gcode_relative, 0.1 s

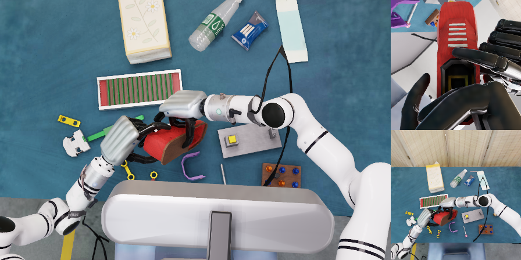R 365 60 181, -81 32 -50, 49 83 -25, 61, tips -27 93 125, -41 141 140, -43 79 92, -54 79 74, -68 84 61. L 351 86 198, -18 -97 -15, 74 -24 63, 75, tips 37 77 131, 52 145 138, 49 78 87, 63 78 74, 72 83 55. Camera 209 1 1117, 19 1 -98, 3 -100 0

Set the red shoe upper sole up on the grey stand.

T1 G91 G1 X0.0 Y0.0 Z0.0 A0.0 B0.0 C0.0 S39.7
T2 G91 G1 X-0.6 Y-2.1 Z-0.3 A0.0 B0.0 C0.0 S71.1
